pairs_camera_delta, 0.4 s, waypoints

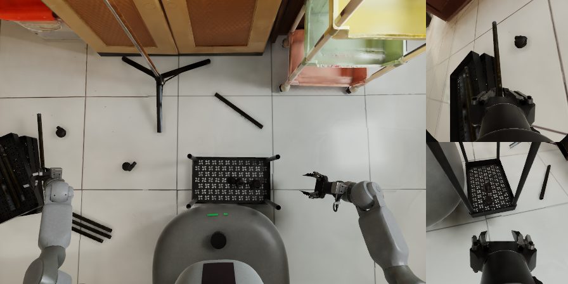R 384 176 1333, -50 -2 87, 21 -97 9, 65. L -766 121 1404, -62 -26 74, 76 3 65, 18. Camera 1492, -2 -10 -99

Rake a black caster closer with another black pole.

R: position x=+0 y=+0 z=+0 grip=+1 | L: position x=+1 y=+6 z=+13 rotation rx=-1.7 ry=+0.0 rz=-0.1 grip=-18
